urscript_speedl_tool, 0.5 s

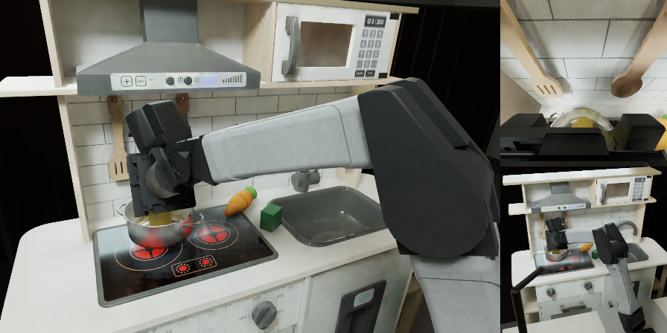R -150 317 526, -37 51 78, 90 1 43, 48. Camera 355, 2 39 92, 100 -5 0

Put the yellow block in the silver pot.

speedl(in_tool([0.021, 0.025, -0.062, -0.07, 0.34, -0.02]), a=5)
rq_move(91)
